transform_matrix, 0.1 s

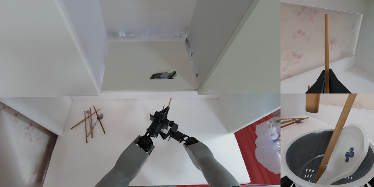R 478 -74 54, 57 82 -9, 82 -57 -1, 76. L 487 -81 287, 82 -57 6, -57 -82 6, 6. Base. Camera 163 60 943, 54 0 -84, 0 -100 0
right matrix: 0.057 0.821 0.568 0.478 0.066 -0.571 0.818 -0.074 0.996 -0.009 -0.087 0.054; gripper: 0.076
left matrix: -0.015 -0.574 0.819 0.487 0.087 -0.817 -0.571 -0.081 0.996 0.062 0.062 0.287; gripper: 0.006
base: 0.000 0.000 0.000

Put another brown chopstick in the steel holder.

right matrix: 0.057 0.821 0.568 0.478 0.066 -0.570 0.819 -0.074 0.996 -0.009 -0.087 0.054; gripper: 0.063
left matrix: -0.030 -0.576 0.817 0.487 0.096 -0.815 -0.571 -0.080 0.995 0.061 0.079 0.289; gripper: 0.000
